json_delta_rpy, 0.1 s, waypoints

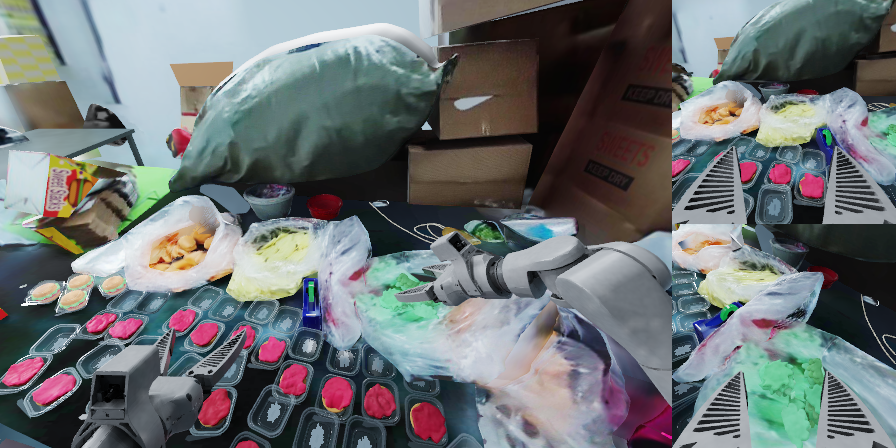R 539 -163 166, 61 38 -70, 66 -74 17, 102. L 348 262 223, 94 0 -34, 0 -100 0, 119. Base. Camera 47 26 659, 84 1 -54, 1 -100 0

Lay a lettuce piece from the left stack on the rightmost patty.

{"right": {"position": {"x": 11.7, "y": 18.3, "z": -7.6}, "rotation": {"roll": -4.6, "pitch": 9.2, "yaw": 7.0}, "grip": 0.81}, "left": {"position": {"x": 0.2, "y": 0.0, "z": -0.2}, "grip": 0.99}, "base": {"forward": -0.6, "left": -0.2, "turn_left": 0.0}}
